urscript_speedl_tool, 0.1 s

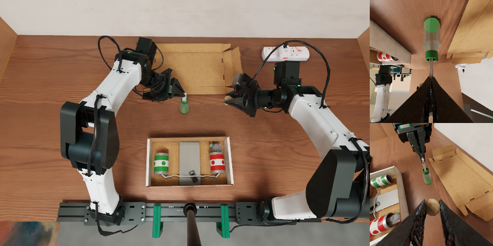R 158 627 303, -78 57 26, 33 1 95, 26. L 1 651 330, 75 66 -6, 9 -1 100, 6. Camera 790, 1 95 32, 100 -1 0

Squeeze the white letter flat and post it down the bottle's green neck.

speedl(in_tool([0.013, 0.011, -0.005, -0.02, 0.02, -0.05]), a=5) # right
rq_move(215) # right
speedl(in_tool([0.000, 0.000, 0.000, 0.00, 0.00, 0.00]), a=5) # left
rq_move(255) # left
